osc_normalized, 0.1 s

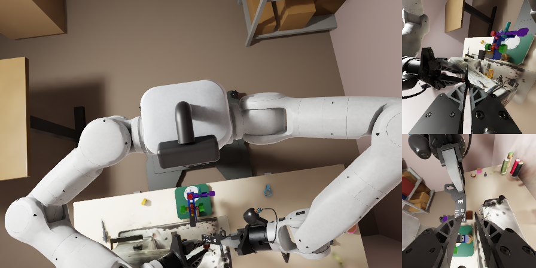R 344 -5 291, -11 73 -67, 98 -3 -20, 29. L 330 49 307, 12 -83 -55, -15 53 -83, 4. Camera 113 18 1047, -16 2 -99, 14 99 0

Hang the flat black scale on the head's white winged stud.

[-0.007, 0.000, 0.003, 0.000, 0.000, 0.000, 0.24, 0.001, 0.009, -0.009, 0.004, 0.000, 0.000, 1.00]
